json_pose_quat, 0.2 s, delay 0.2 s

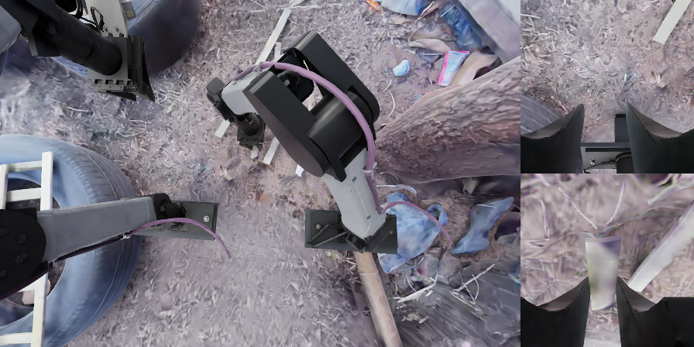R 232 36 22, 5 -18 -98, -8 -98 17, 24. L 270 280 251, 28 0 -96, -1 -100 0, 41. Camera 45 -15 639, 16 5 -99, 6 -100 -4
{"right": {"position": [0.232, 0.036, 0.022], "rotation": [0.089, 0.995, -0.039, 0.028], "gripper": 0.024}, "left": {"position": [0.270, 0.280, 0.251], "rotation": [0.001, 0.990, -0.004, 0.141], "gripper": 0.041}}

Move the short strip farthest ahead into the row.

{"right": {"position": [0.242, 0.058, 0.063], "rotation": [0.049, 0.997, -0.038, 0.048], "gripper": 0.000}, "left": {"position": [0.270, 0.280, 0.252]}}
